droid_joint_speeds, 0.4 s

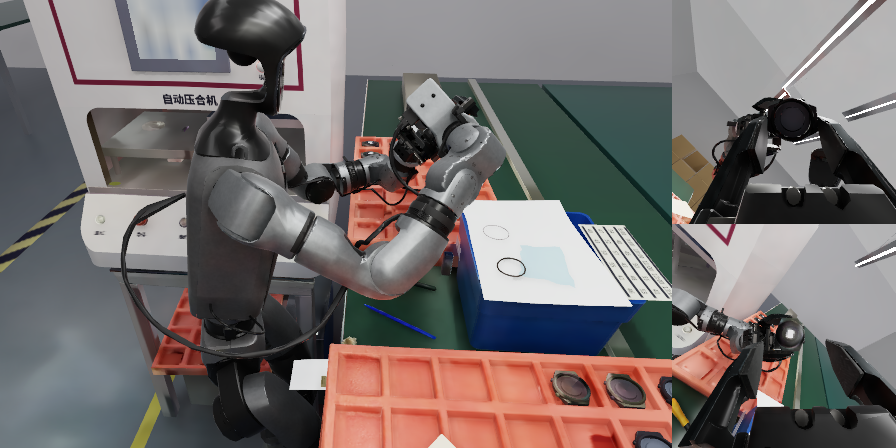R joints -69 -27 10 5 18 7 66, 316 49 336, 6 99 -9, 73 2 68, 66. L joints -47 22 14 32 -103 71 -52, 324 99 316, 20 -46 86, -46 73 50, 51. Camera 33 -637 606, 14 82 -55, 99 -16 0

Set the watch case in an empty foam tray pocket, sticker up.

[0.00, 0.00, 0.01, 0.00, 0.00, -0.01, -0.01, 0.17, -0.01, 0.02, -0.04, 0.01, 0.02, -0.02, -0.05, 0.68]
